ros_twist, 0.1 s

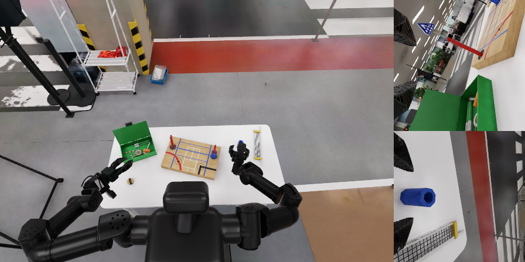R 570 -342 74, 82 -24 -52, -28 -96 1, 73. L 423 355 226, 80 -55 -25, 43 81 -41, 57. Camera -108 -42 1327, 55 -1 -84, -2 -100 -1

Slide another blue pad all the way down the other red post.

right_twist: {linear: {x: 0.020, y: -0.002, z: -0.014}, angular: {x: 0.01, y: -0.09, z: -0.23}}
right_gripper: {position: 0.074}
left_twist: {linear: {x: 0.000, y: 0.000, z: 0.000}, angular: {x: 0.00, y: 0.00, z: 0.00}}
left_gripper: {position: 0.058}
